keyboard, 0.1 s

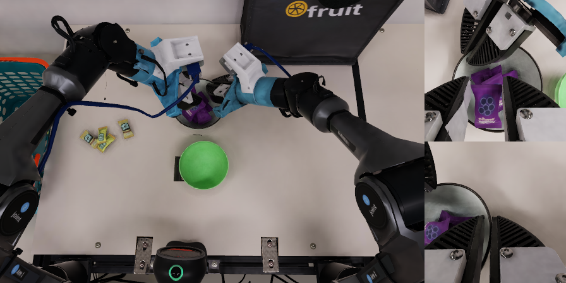R -1 645 320, -65 65 39, 63 18 76, 7. L -47 594 286, 51 85 11, 24 -2 -97, 32. Camera 847, -1 96 27, 100 1 0

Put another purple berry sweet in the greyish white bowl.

R> x7 L> a1 f9 w2 i1 e2 x32
